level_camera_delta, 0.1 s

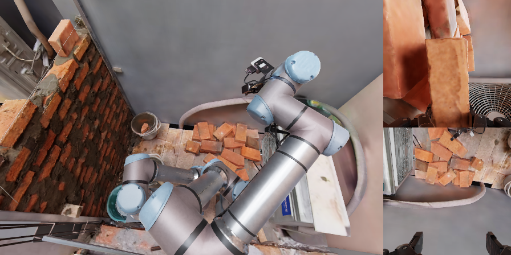R 262 571 486, 0 87 50, -100 1 -3, 88. L 255 1500 425, 72 29 63, 22 -96 19, 48. Camera 1615, -1 87 49, 100 1 0

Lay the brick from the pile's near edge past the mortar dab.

R500500500500500500501 L502496501500500499460
